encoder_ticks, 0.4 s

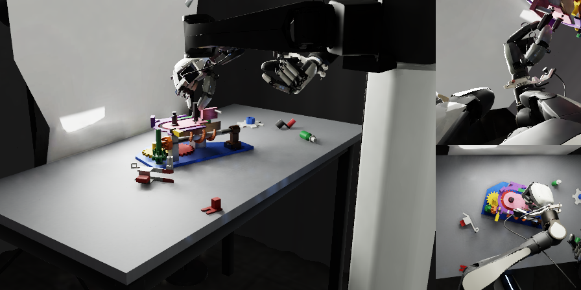R joints -56 -37 65 -73 73 -145, 381 -181 232, 75 66 7, -58 71 -40, 29, tips -12 -100 80, -12 -44 85, -23 -74 14, -41 -74 7, -58 -73 -5. L joints 9 -107 87 63 69 -1, 507 -8 135, -9 -1 -100, 99 7 -9, 18, tips 14 -93 77, 13 -49 77, 18 -72 14, 35 -73 4, 53 -71 -3. Camera -527 1046 492, 64 -71 -31, -74 -67 0
1410,1624,2783,1212,2878,394,29,-12,-100,80,-12,-44,85,-23,-74,14,-41,-74,7,-58,-73,-5,2145,832,3036,2764,2835,2040,18,14,-93,77,13,-49,77,18,-72,14,35,-73,4,53,-71,-3

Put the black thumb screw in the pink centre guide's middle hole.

1410,1624,2783,1212,2878,394,36,-12,-99,80,-12,-45,85,-23,-74,14,-41,-74,7,-58,-73,-5,2150,861,3006,2763,2795,2060,0,14,-93,77,13,-49,77,18,-72,14,35,-73,4,53,-71,-3
